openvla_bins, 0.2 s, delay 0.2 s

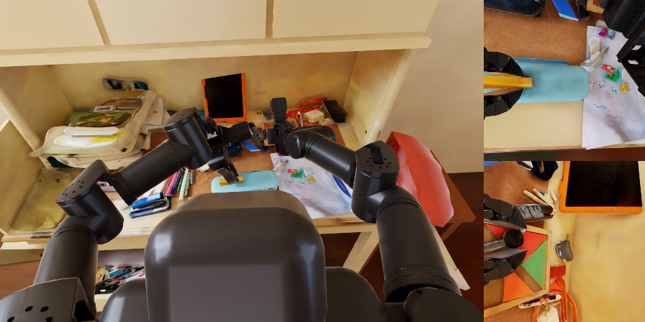R 111 -111 1120, -12 -19 98, 99 -14 9, 32. L -27 54 964, 38 59 71, 14 72 -68, 18. Camera 803, -3 -68 -74

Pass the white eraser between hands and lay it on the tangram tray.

128 125 108 130 113 115 128 120 122 114 128 124 131 82
